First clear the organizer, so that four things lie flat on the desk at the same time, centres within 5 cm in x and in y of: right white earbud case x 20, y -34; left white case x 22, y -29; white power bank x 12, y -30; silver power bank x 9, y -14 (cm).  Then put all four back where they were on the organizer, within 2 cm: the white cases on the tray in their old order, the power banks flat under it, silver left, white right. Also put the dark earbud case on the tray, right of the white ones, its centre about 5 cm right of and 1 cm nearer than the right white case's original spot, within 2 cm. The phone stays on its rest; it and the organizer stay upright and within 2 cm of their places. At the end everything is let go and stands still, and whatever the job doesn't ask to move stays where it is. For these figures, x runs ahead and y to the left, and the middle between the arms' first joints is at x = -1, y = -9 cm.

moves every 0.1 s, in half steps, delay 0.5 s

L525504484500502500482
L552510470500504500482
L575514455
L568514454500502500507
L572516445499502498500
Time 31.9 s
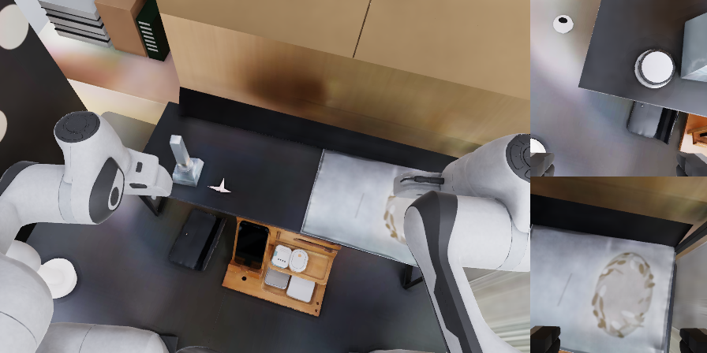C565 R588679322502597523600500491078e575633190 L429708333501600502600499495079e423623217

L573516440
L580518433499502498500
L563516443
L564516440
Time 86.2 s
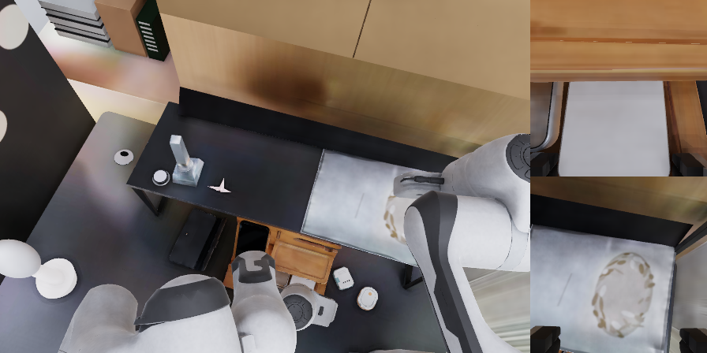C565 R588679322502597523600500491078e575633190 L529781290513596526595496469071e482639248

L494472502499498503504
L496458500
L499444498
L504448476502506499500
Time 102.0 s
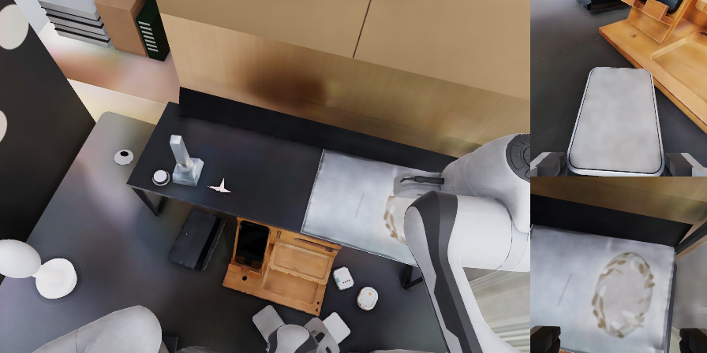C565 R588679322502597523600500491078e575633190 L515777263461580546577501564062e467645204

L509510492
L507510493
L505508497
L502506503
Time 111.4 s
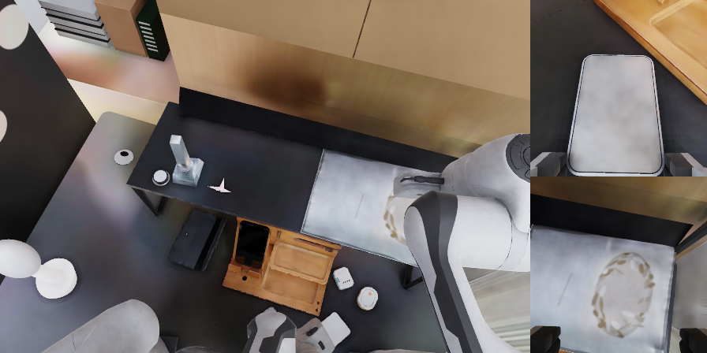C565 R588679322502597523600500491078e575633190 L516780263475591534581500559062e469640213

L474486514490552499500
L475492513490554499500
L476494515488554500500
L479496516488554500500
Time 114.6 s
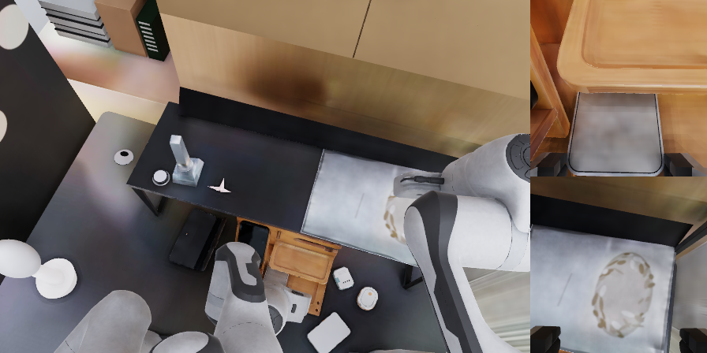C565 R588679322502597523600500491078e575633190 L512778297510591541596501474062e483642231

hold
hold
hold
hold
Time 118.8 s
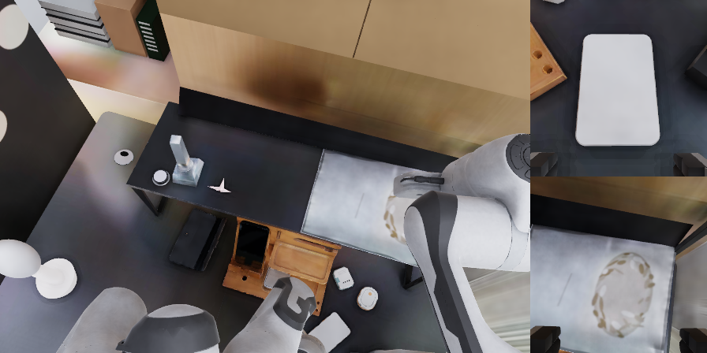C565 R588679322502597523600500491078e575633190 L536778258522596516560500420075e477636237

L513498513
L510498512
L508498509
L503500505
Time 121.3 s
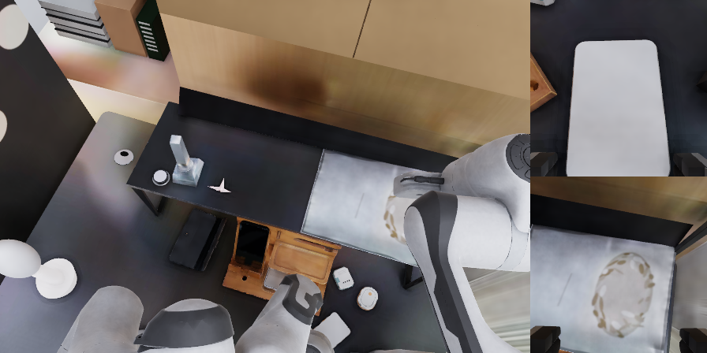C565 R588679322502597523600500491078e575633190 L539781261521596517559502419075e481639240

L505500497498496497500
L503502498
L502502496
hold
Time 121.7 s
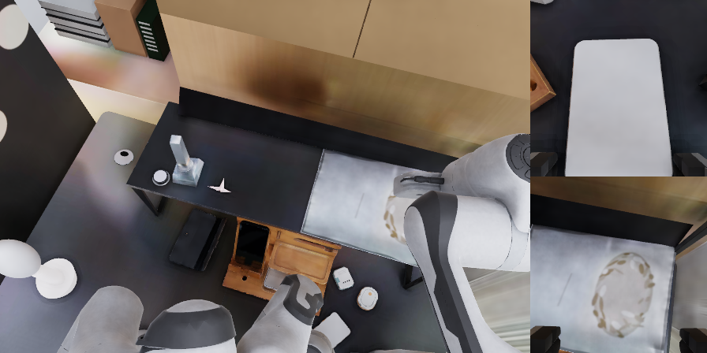C565 R588679322502597523600500491078e575633190 L539782261520596518559502420075e482640239

hold
hold
hold
hold
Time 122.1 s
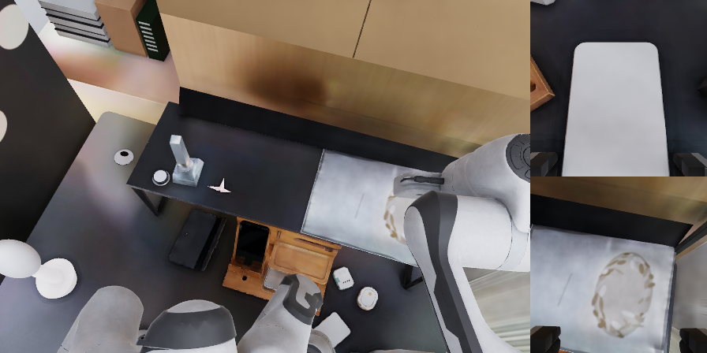C565 R588679322502597523600500491078e575633190 L540782261521596517561501421075e482640239

hold
hold
hold
L499498503500498500494
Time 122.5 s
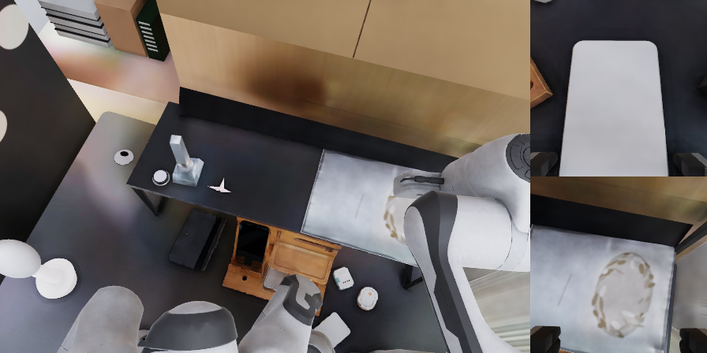C565 R588679322502597523600500491078e575633190 L540782260522596517561500421075e482640239

L499498503500498500494
L499500503500500500487
L499500503500500500487
L499500503500500500494
L499500503500500500494
L499488503500500500494
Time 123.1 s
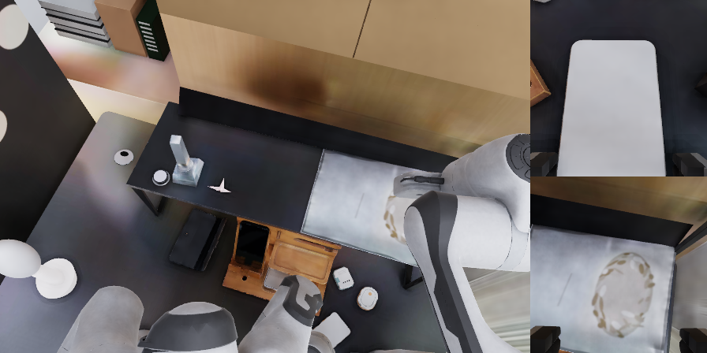C565 R588679322502597523600500491078e575633190 L540782260522596517561500421071e482640239

L499476503500500500504
L499462503
L499446503
L491434508500488500500
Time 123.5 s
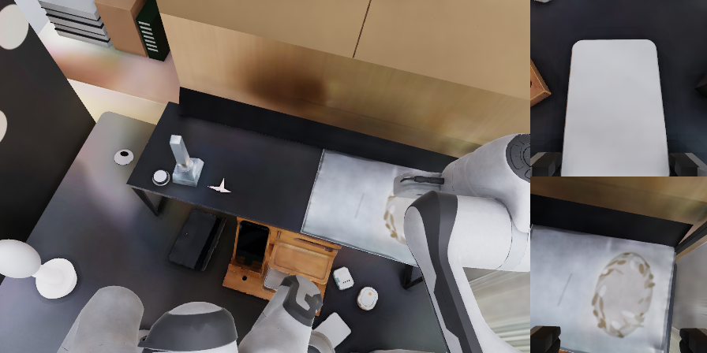C565 R588679322502597523600500491078e575633190 L540782260522596517561500421068e482640239

L482426513500476500500
L470434517500462500500
L457446518497456499500
L448462514496452500500
L444472512497450502500
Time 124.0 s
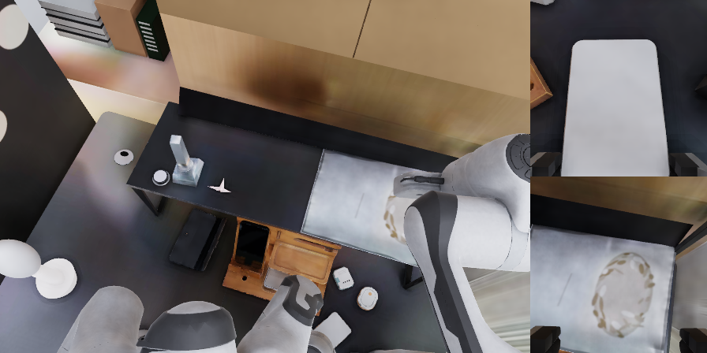C565 R588679322502597523600500491078e575633190 L541781260521596518562501421068e481639239

L445478518497450502500
L449480520497450502500
L453486537496450500500
L455490552496450500500
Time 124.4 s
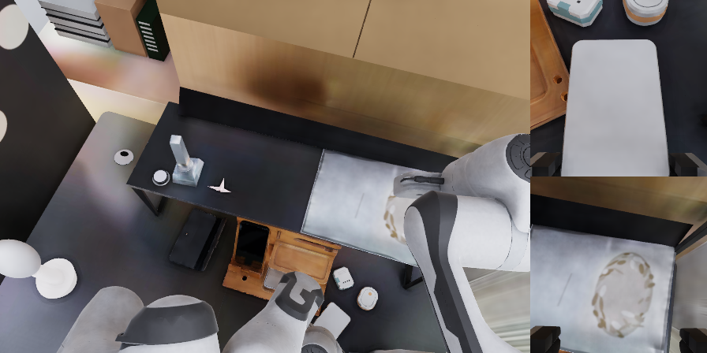C565 R588679322502597523600500491078e575633190 L540775264519596522575501434068e477635240

L464492570496456500500
L473494576497464502500
L479494563497476502500
L488496552497484502500
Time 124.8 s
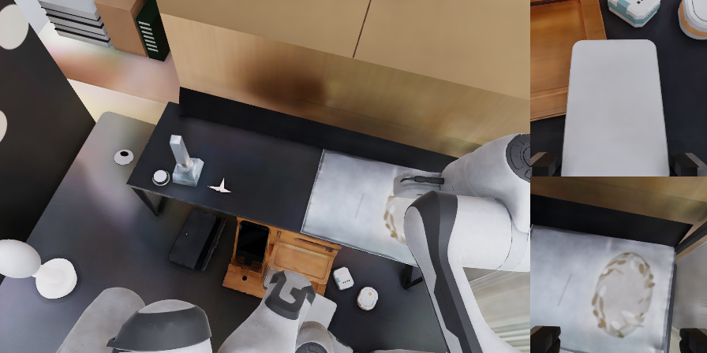C565 R588679322502597523600500491078e575633190 L535775269513596527589501455068e475634239

L497500540497490502500
L502500529497494502500
L506506525
L506512520
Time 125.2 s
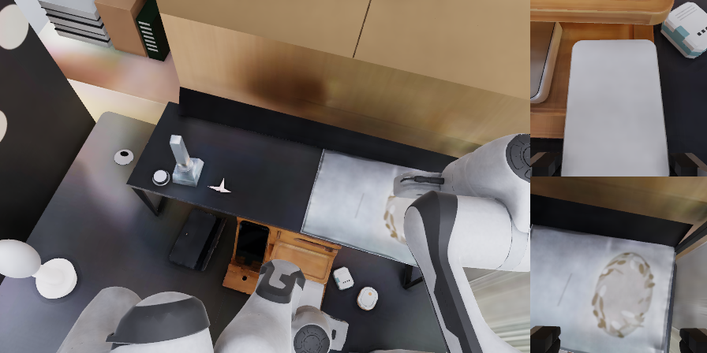C565 R588679322502597523600500491078e575633190 L532776279507596529597500476068e476634241

L506516517
L506514513
L503514512
L503512512
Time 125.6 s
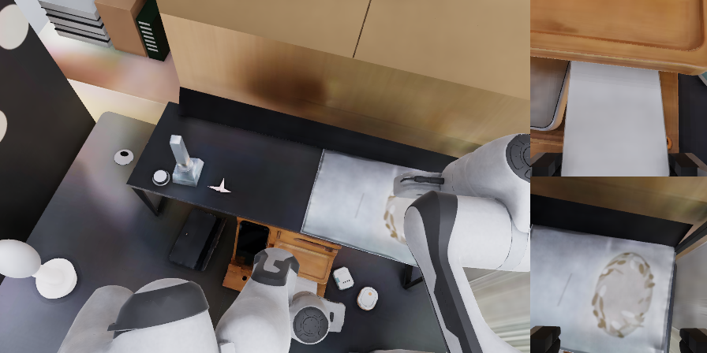C565 R588679322502597523600500491078e575633190 L531776286506596528599499483068e476634245

L501512513
L501512516
L503508512
L503504508
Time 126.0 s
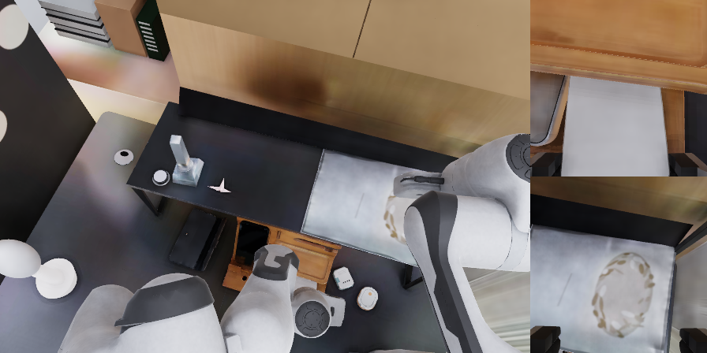C565 R588679322502597523600500491078e575633190 L531777289505596528599500484068e478635247

L504502502
hold
hold
hold
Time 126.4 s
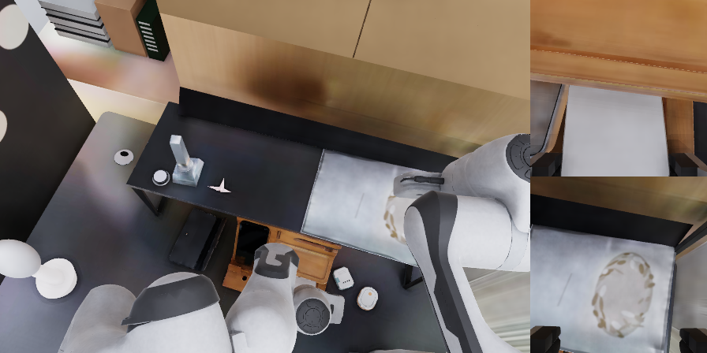C565 R588679322502597523600500491078e575633190 L531779291504596528599501485068e480637248

hold
hold
hold
hold
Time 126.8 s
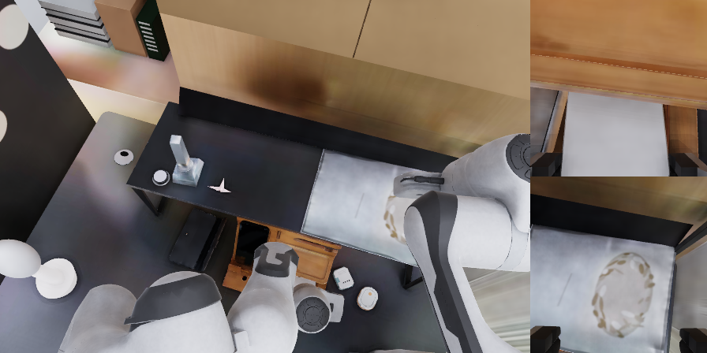C565 R588679322502597523600500491078e575633190 L531780291504596528599501484068e480637248

hold
hold
L499498498500500500514
L500498500500500500506
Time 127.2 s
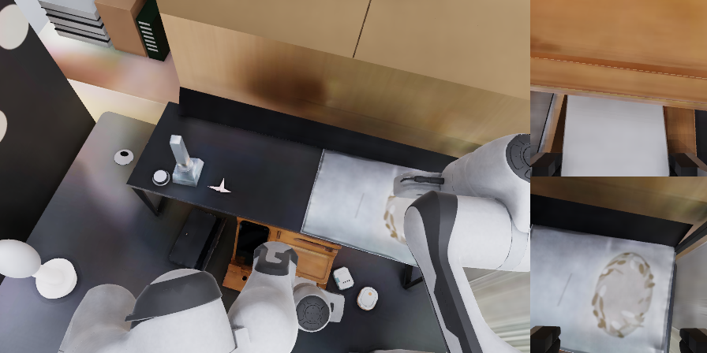C565 R588679322502597523600500491078e575633190 L531780291504596528598501483068e480637249

hold
hold
L496498500
L496498500
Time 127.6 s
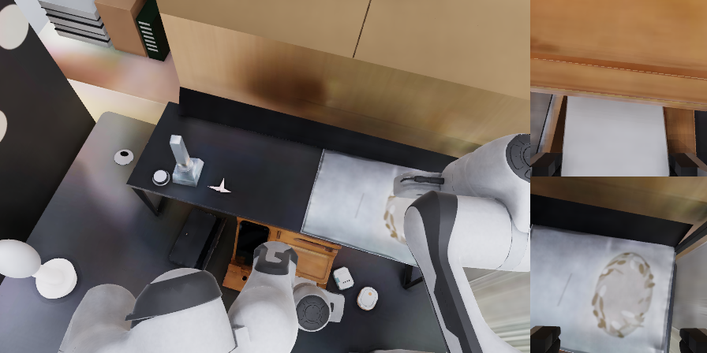C565 R588679322502597523600500491078e575633190 L531780291504596527598501482068e481637249

L494482494
L493466488
L502450480500492500500
L509436473499486503500
L530444472499470503494
L549456476499456503494
L565474487501448502492
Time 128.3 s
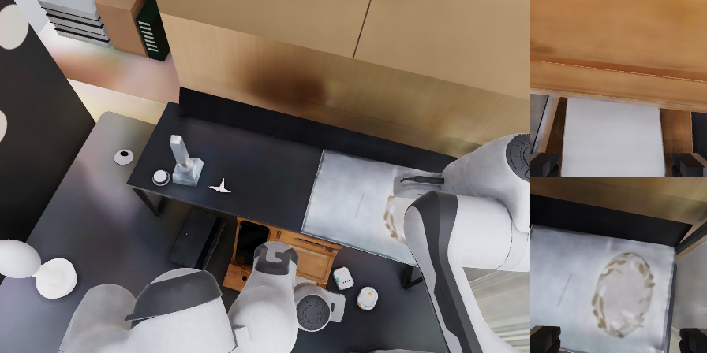C565 R588679322502597523600500491078e575633190 L532780291505596527598500482074e480637249

L573492496504446502500
L579502505505444504500
L582514514509444506500
L587520521514450508500
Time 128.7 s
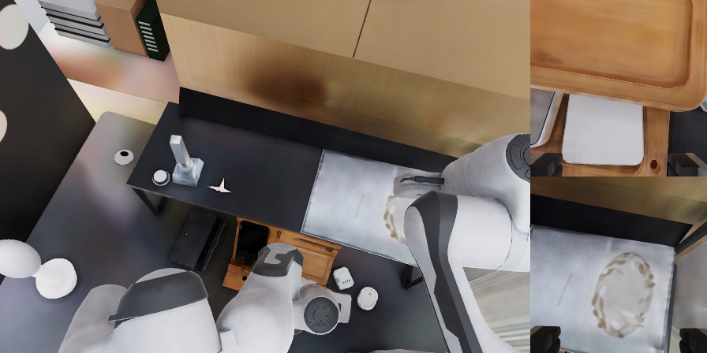C565 R588679322502597523600500491078e575633190 L534774290503596528599501487068e476634248

L584524525519458507500
L574524524519466507500
L561524525523480507500
L549522528524490508500
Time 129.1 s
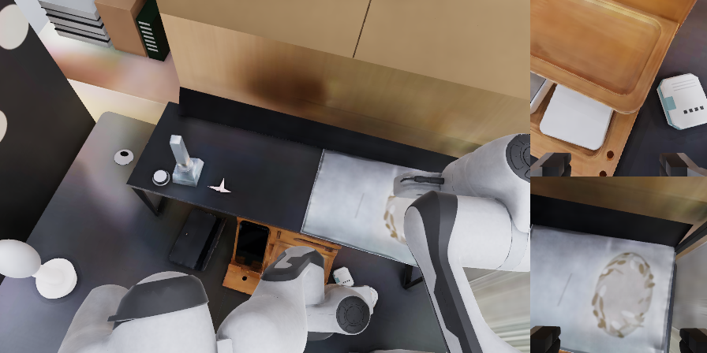C565 R588679322502597523600500491078e575633190 L545769288495596526599501516057e476634247

L538518530526498507500
L531512530525500506500
L522508524522500505500
L514508522518500505500
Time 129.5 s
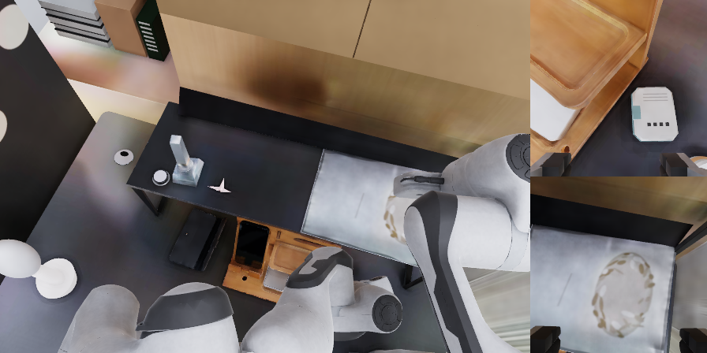C565 R588679322502597523600500491078e575633190 L555770291487595529594502535057e483640245

L508510521517500504500
L505514523515500505500
L505516523515500502500
L505516523515502502500
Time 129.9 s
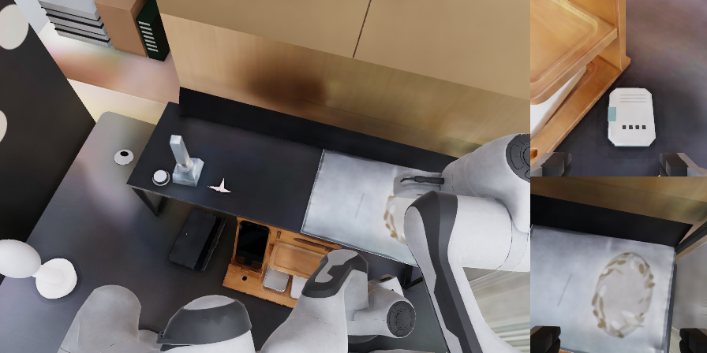C565 R588679322502597523600500491078e575633190 L560772293485593535593502536057e488646242

L507510519514500500500
L508506516513500501500
L510502515512500500500
L509502514512500500500
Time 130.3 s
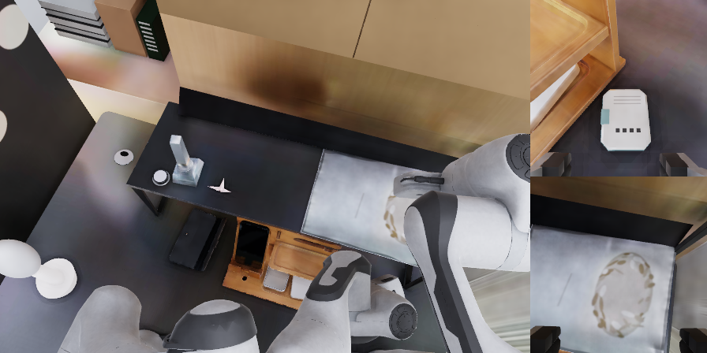C565 R588679322502597523600500491078e575633190 L561774294484592537593502535057e489648241

L507502515512500500500
L506502513510500501500
L504504507507500500500
L502502503
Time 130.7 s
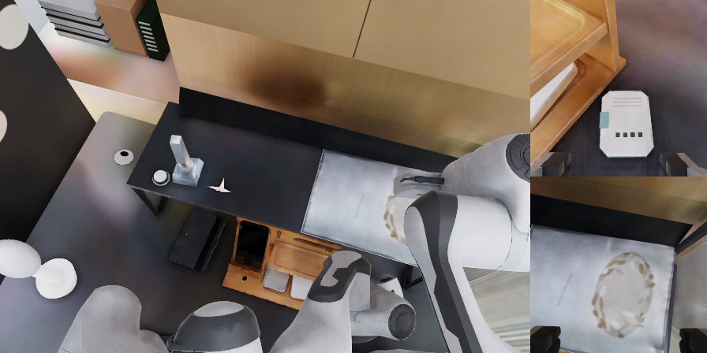C565 R588679322502597523600500491078e575633190 L561775295483591538594502535057e490649240

hold
hold
hold
hold
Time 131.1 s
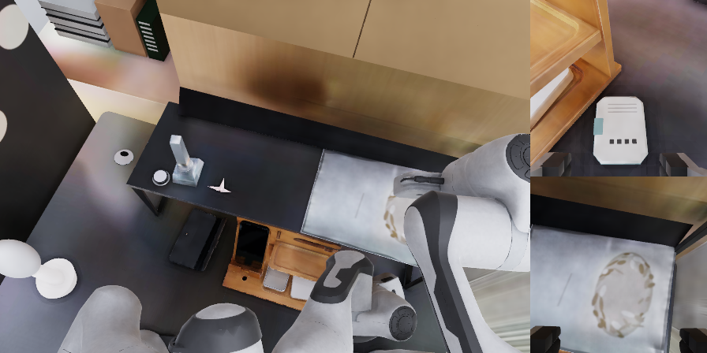C565 R588679322502597523600500491078e575633190 L562775297484590541594501535057e491650240

hold
hold
hold
Le500508474
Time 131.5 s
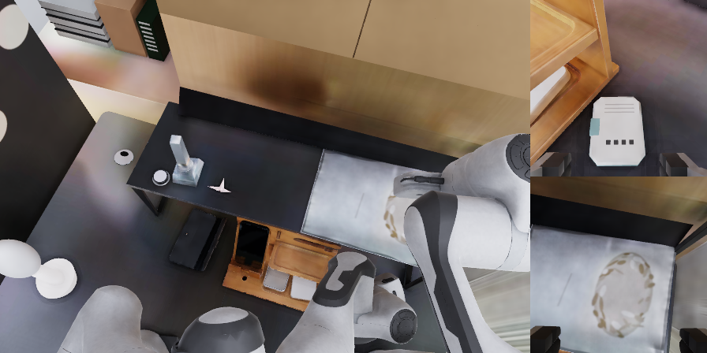C565 R588679322502597523600500491078e575633190 L562776297483589543594500535057e492651239

Le502520447
L498500497e505534421
L497506495
L493512497
L493512500
L494506506
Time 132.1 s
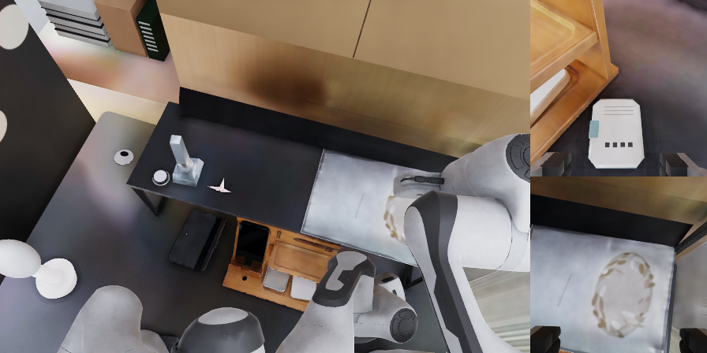C565 R588679322502597523600500491078e575633190 L562775297484589543593500536057e492651238

L498496508
L502492503
L502494499
L503498493
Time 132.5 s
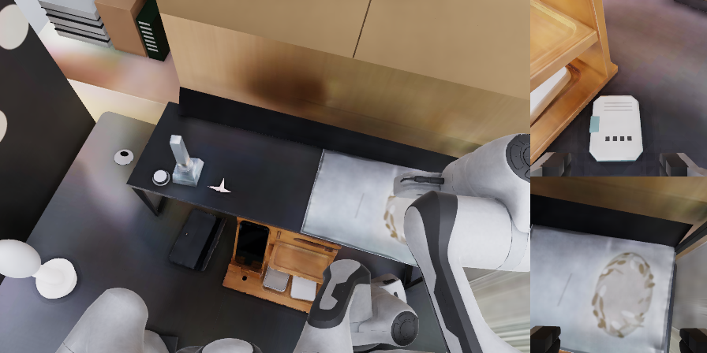C565 R588679322502597523600500491078e575633190 L562775296484588544594500535057e492655230

L502498492
L500498493
L500498493
L500498493
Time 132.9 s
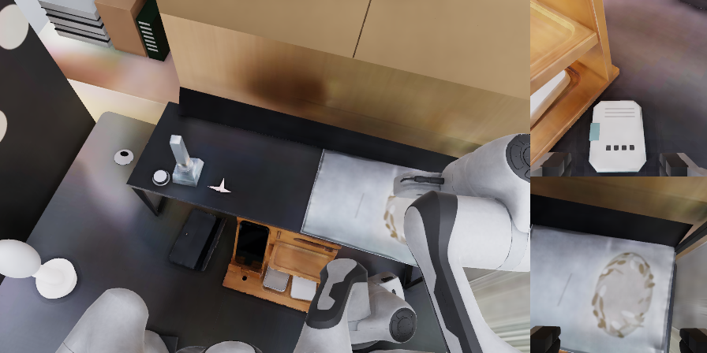C565 R588679322502597523600500491078e575633190 L562776298483588543594501535057e492656229

L500498496
L500498496
hold
hold
hold
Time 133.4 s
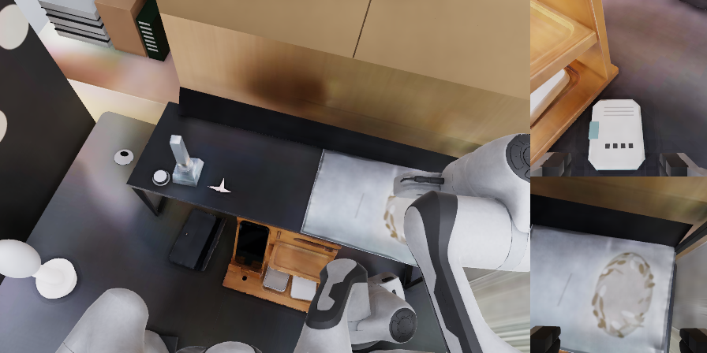C565 R588679322502597523600500491078e575633190 L562776297484589543594500535057e492656229

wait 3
L496500500
L496500500
L496502500
L496508505500498500511
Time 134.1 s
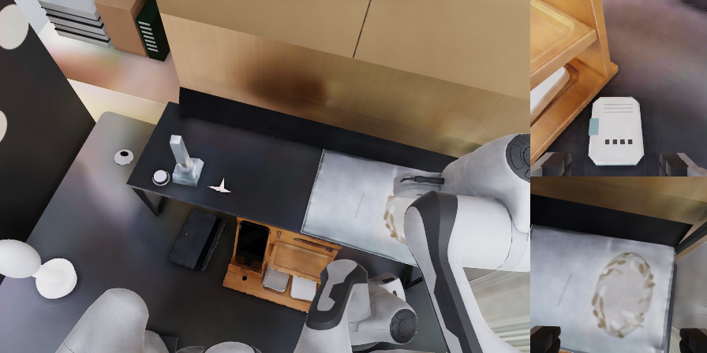C565 R588679322502597523600500491078e575633190 L562776297484589543594500535057e492656229

L495514508500496500511
L496520509500496500507
L498524511
L500526512
L501528513
L504526514
L505528516
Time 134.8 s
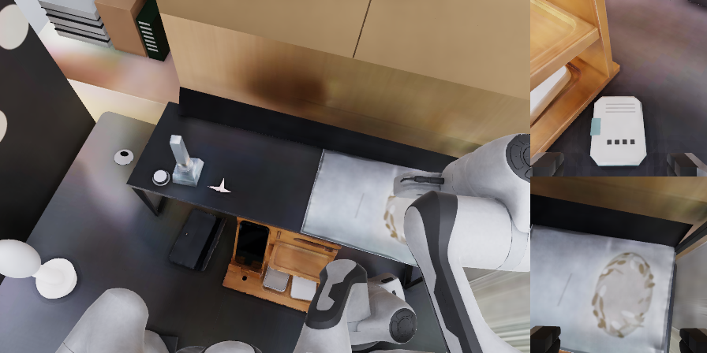C565 R588679322502597523600500491078e575633190 L562776297483589542594501535067e492656229

L505530516
L508530516506502498500
L508528516506502498500
L510526515506502498500
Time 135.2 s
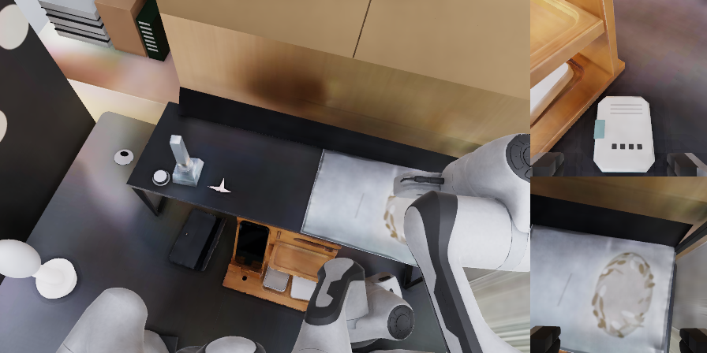C565 R588679322502597523600500491078e575633190 L560778297482590541593502537067e493656230

L511522514506502498500
L511520514506504498500
L513520513506504498500
L513520513506504498500
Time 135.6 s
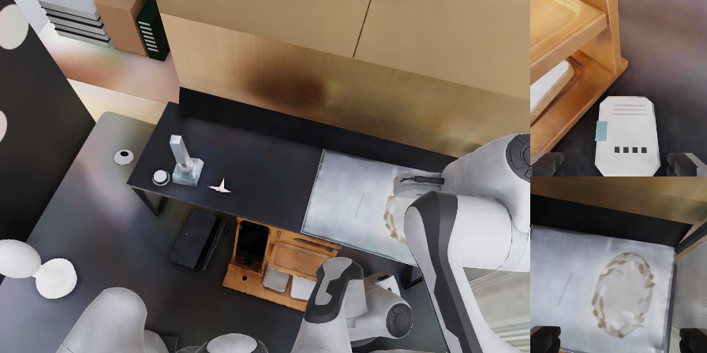C565 R588679322502597523600500491078e575633190 L560779298482590540593502537067e493656231

L510518512506502498500
L511514510
L511508507
L510500505
